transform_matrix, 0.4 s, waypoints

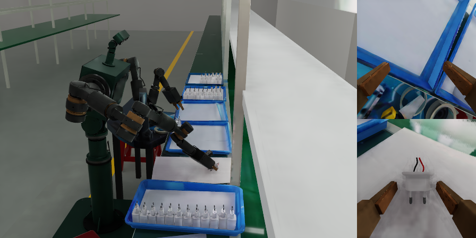R 580 -256 21, 58 44 -69, 63 -78 3, 53. L 356 431 81, 50 3 -86, 51 -82 27, 72. Camera 591 -1836 836, -10 93 -34, 99 11 0
right matrix: 0.521 0.630 0.576 0.580 0.451 -0.776 0.442 -0.256 0.725 0.030 -0.688 0.021; gripper: 0.053
left matrix: 0.700 0.507 0.502 0.356 0.572 -0.820 0.030 0.431 0.427 0.267 -0.864 0.081; gripper: 0.072

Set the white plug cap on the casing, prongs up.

right matrix: 0.498 0.628 0.598 0.582 0.406 -0.778 0.480 -0.255 0.767 0.003 -0.642 0.018
left matrix: 0.700 0.506 0.504 0.357 0.572 -0.820 0.029 0.430 0.428 0.268 -0.863 0.081
